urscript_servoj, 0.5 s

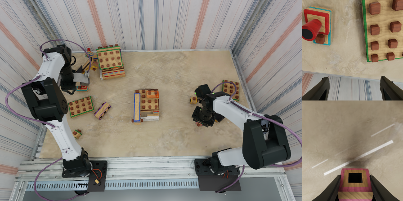R joints 15 82 44 -51 1 44, 213 -254 35, 2 -1 -100, -50 -87 -1, 31. L joints 10 120 105 -74 -12 89, 391 417 105, -3 22 -98, -98 -21 -1, 59. Camera -113 -6 845, 49 0 -87, -2 -100 -1
servoj([0.2588, 1.4257, 0.7707, -0.8908, 0.0157, 0.7679]) # right
rq_move(169) # right
servoj([0.1830, 2.0957, 1.8252, -1.2956, -0.2095, 1.5472]) # left
rq_move(90) # left

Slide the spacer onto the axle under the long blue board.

servoj([0.2614, 1.4676, 0.7547, -0.8576, 0.0090, 0.7706]) # right
rq_move(255) # right
rq_move(88) # left
